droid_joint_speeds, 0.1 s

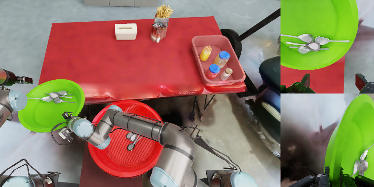R joints 151 -36 63 -159 -96 102, 360 381 111, 41 53 -74, 52 53 67, 18. L joints 85 -99 117 -132 -88 -4, 520 599 274, 42 0 -91, 0 100 0, 87. Camera -2 -2 1078, 49 -4 -87, -2 -100 3

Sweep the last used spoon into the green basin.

[-0.39, 0.12, -0.06, -0.14, 0.29, -0.40, 1.00, 0.00, 0.00, 0.00, 0.00, 0.00, 0.00, 0.00]
